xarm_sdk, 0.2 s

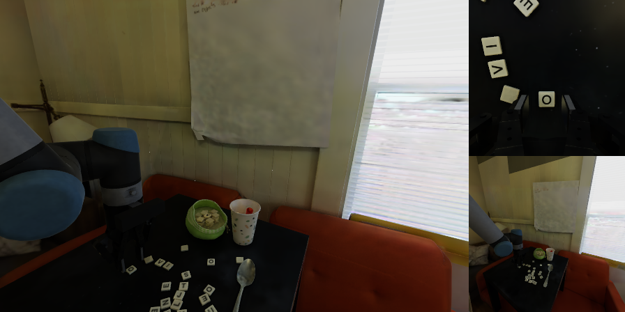R 381 26 36, 0 0 -100, -100 -3 0, 35. Camera 203 -382 400, 79 55 -26, 58 -81 4
arm.set_servo_cartesian([380.8, 25.7, 35.9, 179.8, -0.2, -88.2])
arm.set_gripper_position(346)

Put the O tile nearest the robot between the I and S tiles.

arm.set_servo_cartesian([380.1, 26.3, 29.2, 179.8, -0.2, -87.8])
arm.set_gripper_position(248)
